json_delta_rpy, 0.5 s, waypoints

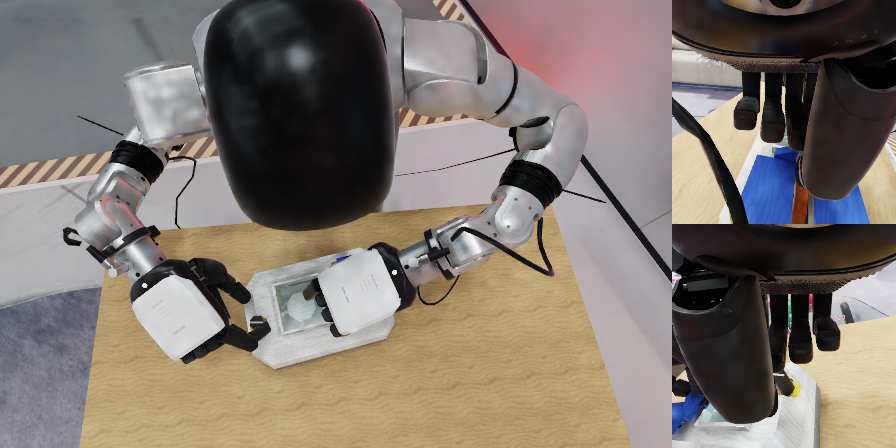R 159 -111 291, -18 55 -82, 92 38 5, 40, tips 4 86 207, -10 176 199, -14 78 131, -32 80 122, -51 87 115. L 143 21 278, -49 -9 -87, -15 99 -2, 9, tips -58 -104 196, -69 -155 184, -50 -79 119, -66 -79 108, -83 -84 96. Camera 295 -6 895, -39 5 -92, 13 99 0

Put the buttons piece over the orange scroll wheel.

{"right": {"position": {"x": 0.1, "y": -0.1, "z": 0.1}, "rotation": {"roll": -0.1, "pitch": 0.0, "yaw": 0.0}, "grip": 0.43, "thumb": {"thumb_x": -0.1, "thumb_y": 0.3, "thumb_z": 0.1}, "index": {"index_x": 0.0, "index_y": -0.2, "index_z": 0.0}, "middle": {"middle_x": 0.0, "middle_y": 0.0, "middle_z": -0.1}, "ring": {"ring_x": 0.1, "ring_y": -0.1, "ring_z": -0.3}}, "left": {"position": {"x": -0.3, "y": -1.0, "z": -7.4}, "rotation": {"roll": 0.1, "pitch": 0.0, "yaw": -0.1}, "grip": 0.00, "thumb": {"thumb_x": 0.2, "thumb_y": 0.7, "thumb_z": 0.0}, "index": {"index_x": 0.0, "index_y": 0.2, "index_z": 0.0}, "ring": {"ring_x": 0.1, "ring_y": 0.0, "ring_z": -0.1}, "little": {"little_x": 0.1, "little_y": 0.0, "little_z": -0.1}}}
